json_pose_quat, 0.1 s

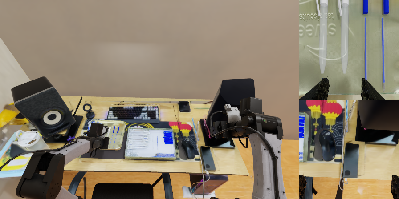R 279 -354 316, 47 0 -88, 2 -100 2, 94. L 355 264 45, 49 -3 -87, -7 -100 0, 37. Camera -92 1 886, 70 -2 -71, 1 -100 3
{"right": {"position": [0.279, -0.354, 0.316], "rotation": [0.005, 0.971, 0.012, 0.240], "gripper": 0.094}, "left": {"position": [0.355, 0.264, 0.045], "rotation": [0.008, 0.967, -0.034, 0.252], "gripper": 0.037}}

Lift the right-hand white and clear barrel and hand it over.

{"left": {"position": [0.375, 0.261, 0.045], "rotation": [0.008, 0.955, -0.022, 0.296], "gripper": 0.036}}
